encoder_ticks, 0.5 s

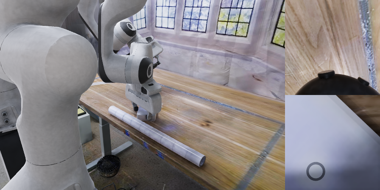R joints 12 23 6 -149 -14 171 83, 402 -103 29, 1 0 -100, -13 -99 -1, 75. L joints 23 37 -39 -113 -39 157 9, 639 64 148, 21 -61 -76, 85 -27 45, 66. Camera -106 -632 418, 64 66 -39, 72 -69 0
2180,2304,2112,358,1893,3999,2993,75,2309,2465,1610,759,1603,3836,2145,66

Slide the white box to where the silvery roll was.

2142,2392,2126,514,1901,3917,2945,75,2609,2525,1354,659,1432,3741,2524,58
